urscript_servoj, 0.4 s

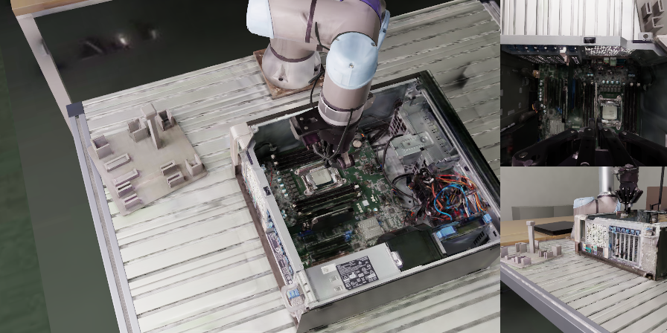R joints 59 -104 122 -109 -90 -122, 388 -79 195, 0 0 -100, -100 -2 0, 2. Camera 899 -419 1184, -48 16 -86, 33 95 0
servoj([1.0240, -1.8217, 2.1351, -1.9068, -1.5687, -2.1375])
rq_move(250)

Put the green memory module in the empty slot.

servoj([1.0455, -1.6611, 2.3238, -2.2561, -1.5691, -2.1088])
rq_move(255)
